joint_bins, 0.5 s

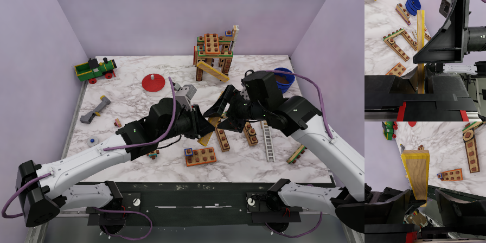R joints 37 68 74 -49 -10 63, 224 -63 266, 45 56 -69, -19 -70 -69, 71. L joints -57 70 58 -8 3 -43, 196 -42 263, 47 -81 -34, -49 -56 67, 16. Camera -107 49 848, 48 -1 -88, -1 -100 0

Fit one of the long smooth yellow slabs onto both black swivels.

128 129 129 127 128 128 210 128 128 128 129 128 128 0
